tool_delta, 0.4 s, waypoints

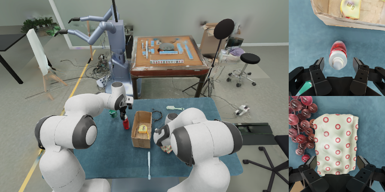R 152 1038 500, 0 100 -2, 61 -2 -79, 85. L -186 922 675, 0 100 -1, 2 -1 -100, 60. Camera 1086, -2 72 69, 100 3 0

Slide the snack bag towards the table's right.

R505496524502501500501 L501499525500500499499
